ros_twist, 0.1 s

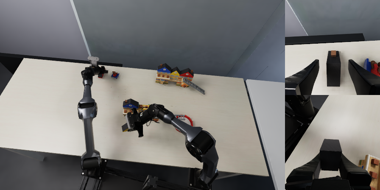R 203 128 152, -20 63 -75, 94 35 4, 31. L 661 423 75, 74 -3 -68, -5 -100 0, 57. Camera -120 43 1056, 51 3 -86, 10 -99 3

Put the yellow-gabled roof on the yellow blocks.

right_twist: {linear: {x: 0.041, y: -0.044, z: 0.036}, angular: {x: -0.02, y: -0.01, z: -0.15}}
right_gripper: {position: 0.020}
left_twist: {linear: {x: 0.000, y: 0.000, z: 0.000}, angular: {x: 0.00, y: 0.00, z: 0.00}}
left_gripper: {position: 0.056}
